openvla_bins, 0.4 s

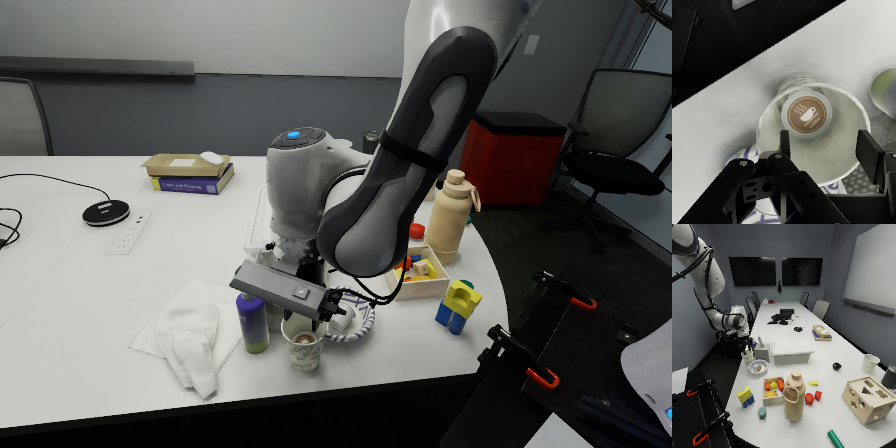R -62 175 597, -5 81 58, -92 -27 29, 53. Camera 605, 4 -82 -57

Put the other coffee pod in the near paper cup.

129 92 104 128 128 128 150
